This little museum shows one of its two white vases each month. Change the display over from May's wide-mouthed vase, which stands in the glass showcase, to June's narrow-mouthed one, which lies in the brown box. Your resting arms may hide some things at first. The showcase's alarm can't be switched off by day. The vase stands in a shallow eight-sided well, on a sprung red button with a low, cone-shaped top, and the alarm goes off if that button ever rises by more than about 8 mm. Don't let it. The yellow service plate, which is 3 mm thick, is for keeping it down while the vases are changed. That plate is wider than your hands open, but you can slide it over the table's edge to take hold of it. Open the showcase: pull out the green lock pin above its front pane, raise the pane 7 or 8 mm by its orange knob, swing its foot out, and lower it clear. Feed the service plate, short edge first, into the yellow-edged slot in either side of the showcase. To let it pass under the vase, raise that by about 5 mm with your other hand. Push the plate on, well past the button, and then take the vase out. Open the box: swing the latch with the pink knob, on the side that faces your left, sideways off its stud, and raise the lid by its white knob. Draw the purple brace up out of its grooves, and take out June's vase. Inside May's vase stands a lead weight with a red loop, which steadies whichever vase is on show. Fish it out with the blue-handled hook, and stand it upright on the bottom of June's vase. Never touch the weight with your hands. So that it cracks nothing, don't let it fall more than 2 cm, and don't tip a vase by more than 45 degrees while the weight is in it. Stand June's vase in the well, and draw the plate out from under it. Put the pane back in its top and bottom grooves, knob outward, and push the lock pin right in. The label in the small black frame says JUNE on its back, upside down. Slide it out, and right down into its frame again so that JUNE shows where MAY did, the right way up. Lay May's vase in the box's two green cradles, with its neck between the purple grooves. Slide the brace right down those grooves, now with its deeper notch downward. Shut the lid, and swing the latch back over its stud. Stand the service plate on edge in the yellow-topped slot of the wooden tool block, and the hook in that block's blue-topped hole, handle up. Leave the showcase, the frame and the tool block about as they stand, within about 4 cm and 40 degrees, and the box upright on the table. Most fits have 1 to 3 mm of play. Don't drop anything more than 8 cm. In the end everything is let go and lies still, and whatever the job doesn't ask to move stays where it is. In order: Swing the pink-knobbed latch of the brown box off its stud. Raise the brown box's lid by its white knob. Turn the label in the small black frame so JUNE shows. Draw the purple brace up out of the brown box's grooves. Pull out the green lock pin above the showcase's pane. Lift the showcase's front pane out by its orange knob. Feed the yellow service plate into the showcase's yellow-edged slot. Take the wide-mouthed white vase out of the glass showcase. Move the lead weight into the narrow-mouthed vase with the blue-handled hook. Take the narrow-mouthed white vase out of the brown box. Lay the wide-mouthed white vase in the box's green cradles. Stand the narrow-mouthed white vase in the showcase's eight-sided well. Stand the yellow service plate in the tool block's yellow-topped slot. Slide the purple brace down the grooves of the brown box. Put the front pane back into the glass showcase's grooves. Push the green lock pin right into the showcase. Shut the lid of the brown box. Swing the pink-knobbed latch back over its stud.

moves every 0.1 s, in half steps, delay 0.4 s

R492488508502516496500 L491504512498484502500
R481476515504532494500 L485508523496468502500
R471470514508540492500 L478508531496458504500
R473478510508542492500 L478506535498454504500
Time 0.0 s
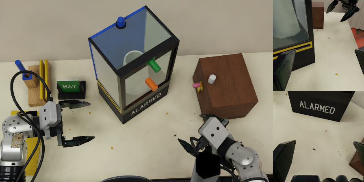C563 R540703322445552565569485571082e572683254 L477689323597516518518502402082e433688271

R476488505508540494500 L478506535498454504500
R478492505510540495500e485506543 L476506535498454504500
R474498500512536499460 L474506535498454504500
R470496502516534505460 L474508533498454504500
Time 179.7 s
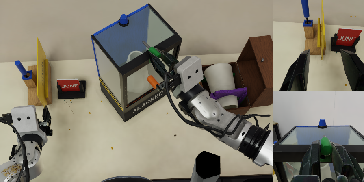C563 R511654349444494583583500556013e573646284 L441690336489540591599501512040e426683257

R502512474
R499524486
R501530490
R500524492
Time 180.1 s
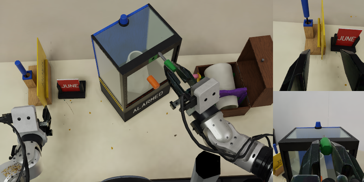C563 R518652341448487584585499552013e577644275 L441690336489540591599501512040e426683257

R500518494
R500512496
R498508502
R494504508
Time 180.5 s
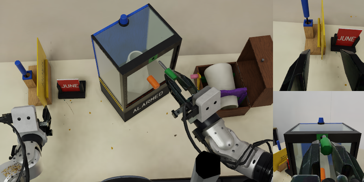C563 R518656338446487583584499554013e577644274 L441690336489540591599501512040e426683257

R491504512
R495502510
R498500506
hold
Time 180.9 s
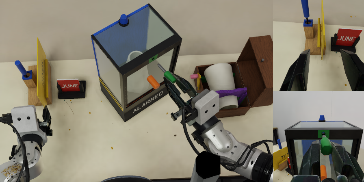C563 R518658338445487583583499555013e577645275 L441690336489540591599501512040e426683257

hold
hold
hold
R498500504502500504490
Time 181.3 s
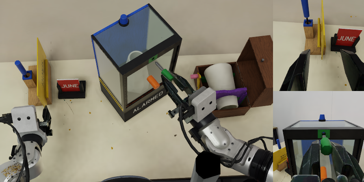C563 R517658339445487583583499555013e577646276 L441690336489540591599501512040e426683257

R494500508506500504490
R496500506506500504490
hold
hold
hold
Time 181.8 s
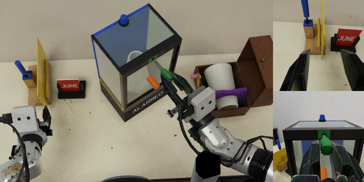C563 R516658340445486583583500555013e577647277 L441690336489540591599501512040e426683257

R500502502
R498502504
R496502506
R494500508
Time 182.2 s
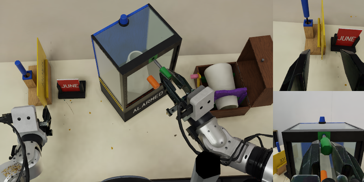C563 R516658340446483582584500555013e576648279 L441690336489540591599501512040e426683257

R496498508
R496498508
R498498506
R498498504
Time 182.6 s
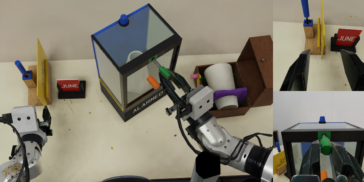C563 R515658341446483582583500555013e576648279 L441690336489540591599501512040e426683257

hold
hold
hold
hold
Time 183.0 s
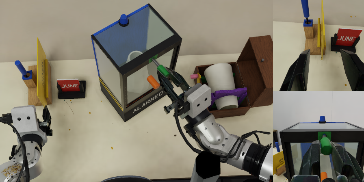C563 R515659342446484582583500555013e576649280 L441690336489540591599501512040e426683257

hold
hold
hold
hold
hold
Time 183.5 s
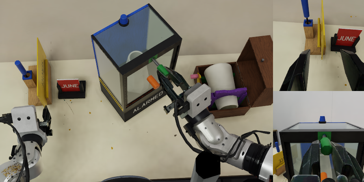C563 R514659342446484582583499555013e575649281 L441690336489540591599501512040e426683257

R496498506
R491498512
R489500517
R489500519
R489500519
R489500519
R493500512
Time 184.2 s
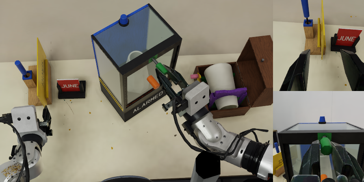C563 R513658344446484582584500555013e575649282 L441690336489540591599501512040e426683257

R498500506
hold
hold
R500500502498500498527
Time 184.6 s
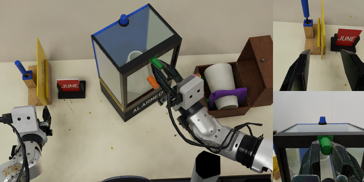C563 R511659347446483582584500555013e573651285 L441690336489540591599501512040e426683257

R500500502498500498527
R500500502500500500520
hold
hold
hold
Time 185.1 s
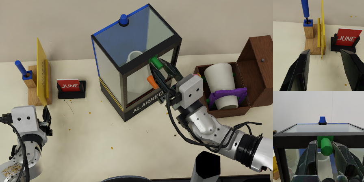C563 R511659347446484582584500555027e573651285 L441690336489540591599501512040e426683257

hold
R509502488
R515504479
R516504473
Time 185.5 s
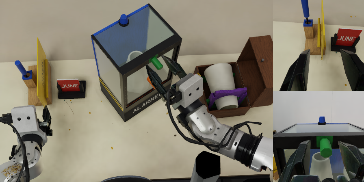C563 R511659347446484583584500555038e573651285 L441690336489540591599501512040e426683257

R507504474
R505506478
R505506482
R507506484
R509506484
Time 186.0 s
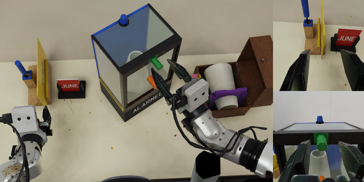C563 R514659345447484583584500554038e575650282 L441690336489540591599501512040e426683257

R507506484
R503506488
R498504492
R498504496
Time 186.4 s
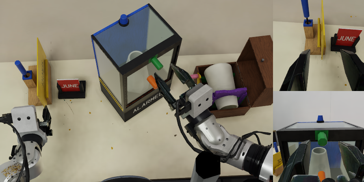C563 R516659342447483583584500554038e576649280 L441690336489540591599501512040e426683257

R500506498
R500506498
R500506498
R500504498
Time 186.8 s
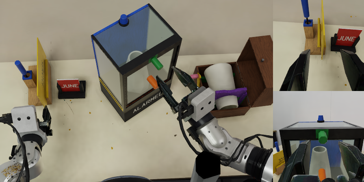C563 R516659341446483583584500554038e576649279 L441690336489540591599501512040e426683257

hold
hold
hold
hold
hold
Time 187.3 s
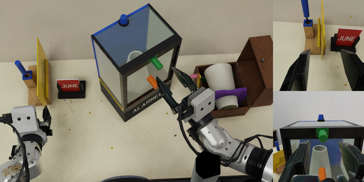C563 R517660341446484583584500554038e576649279 L441690336489540591599501512040e426683257

R512526505500502504500
R526552507502504508500
R537568512503506510500
R528546508506504508500
R532542506506506508500
R538550506506506508500
R548564507503508510500
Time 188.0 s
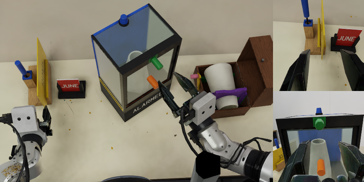C563 R519667341448483583584504554038e576652279 L441690336489540591599501512040e426683257

R538542506506506506500
R542538502504508506467
R550542501504508506467
R560554499502510508480
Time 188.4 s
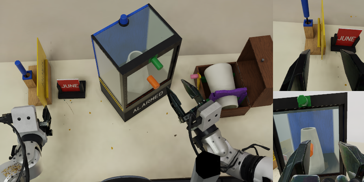C563 R524677342452479585586508550038e576660280 L441690336489540591599501512040e426683257

R550538503502510506500
R556532501502512504500
R566534498500512504500e502530474
R578542495498514506500e500536466
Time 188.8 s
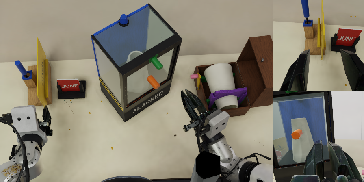C563 R531685342455476586587511548005e575666279 L441690336489540591599501512040e426683257

R562524500502514504500
R564508502504514502500
R572512494500514502500
R587520491496518502500
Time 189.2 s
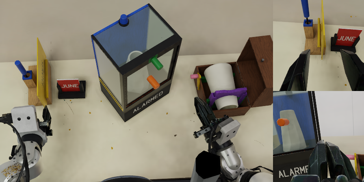C563 R541693340461476589589514543001e575671276 L441690336489540591599501512040e426683257

R568512494498516500500
R568504494496516498500e508502466
R577500490494516498500e510496461
R589498489492518496500
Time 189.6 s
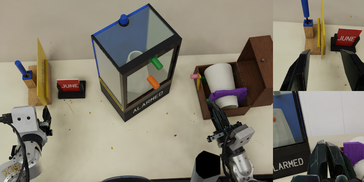C563 R551696339467475591591516538001e575675271 L441690336489540591599501512040e426683257

R562490498498514498500
R566490494494518498500
R575488490488520495500
R589484487484522493500e514466467
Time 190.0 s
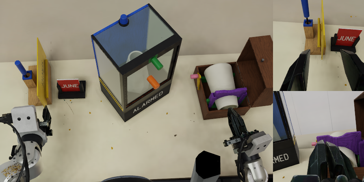C563 R564698336475478594594516528001e576674266 L441690336489540591599501512040e426683257

R562490494490516497500e508484470
R562482500488520495500
R568472504484524493500
R564480498480522493500
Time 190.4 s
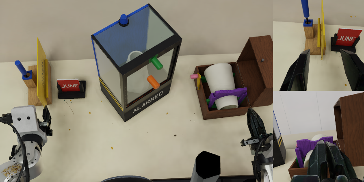C563 R574697335483482597597514520001e578671263 L441690336489540591599501512040e426683257

R562482506478526497500
R564480510474530495500e502444496
R557484517466534492500e500438502
R545484527466532492500
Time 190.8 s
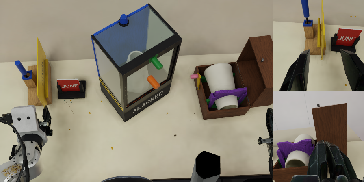C563 R587693333494492600599510506001e580663259 L441690336489540591599501512040e426683257

R525482546470526492500
R524498543472526496500
R522508529478522499500
R519512523484512497500
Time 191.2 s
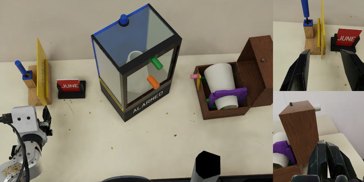C563 R598691334512510599599504487001e581654259 L441690336489540591599501512040e426683257

R521512521492506496500e506538496
R519508521496504496500e506544498
R519506515496504494500
R515492517498504494500
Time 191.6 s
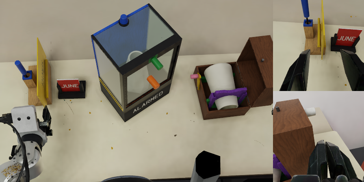C563 R599688340522521595597501477001e580648263 L441690336489540591599501512040e426683257

R515498515
R515504513
R515508511
R514504505
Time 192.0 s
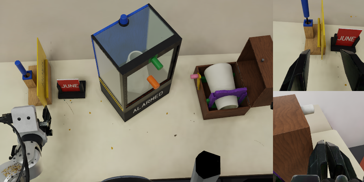C563 R600690345523524594597499476001e581655264 L441690336489540591599501512040e426683257

R512502501
R508500498
R508498498
R508498498
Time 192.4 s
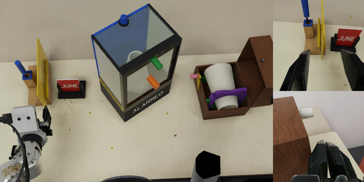C563 R601691347525524594597499475001e580658265 L441690336489540591599501512040e426683257

R508498498
R506498500
R504498500
hold
hold
